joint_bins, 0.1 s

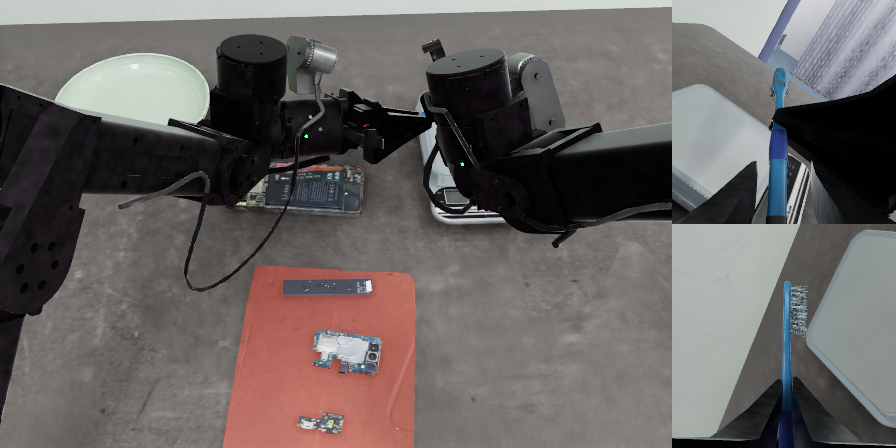R joints 31 101 59 16 31 81, 468 -140 129, 90 -7 -42, -42 -36 -83, 6. L joints -28 131 88 32 48 -19, 455 -99 119, 19 -97 -15, -83 -24 50, 31. Camera -75 21 612, 63 -5 -78, -7 -100 0

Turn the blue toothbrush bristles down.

128 128 128 128 128 128 0 128 129 129 128 130 128 0
